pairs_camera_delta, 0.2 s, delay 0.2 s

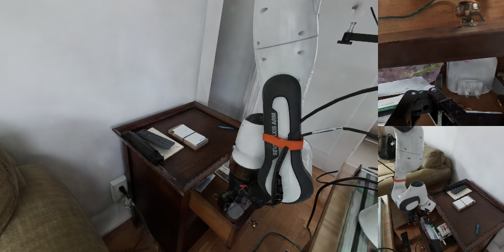R 146 272 621, -8 85 52, -81 25 -53, 70. Camera 451, 9 -85 -52

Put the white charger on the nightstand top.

position x=-2 y=+3 z=+0 rotation rx=-0.5 ry=-0.1 rz=+0.4
